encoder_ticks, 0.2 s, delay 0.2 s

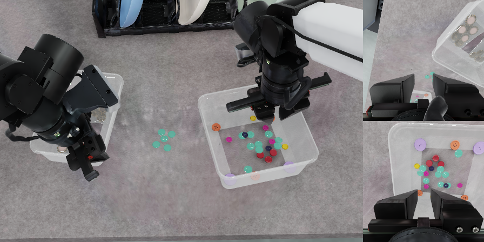R joints 28 106 76 -60 5 14, 302 -153 72, 6 -7 -100, -24 97 -9, 21. L joints -29 76 54 -51 11 35, 227 139 111, 14 -31 -94, 91 42 0, 29. Camera -116 -11 717, 54 3 -84, 0 -100 -3
2372,3250,2916,1366,2107,2209,21,1721,2915,2667,1465,2171,2445,29

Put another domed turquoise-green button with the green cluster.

2375,3307,2928,1379,2113,2232,20,1766,2820,2589,1492,2213,2456,29
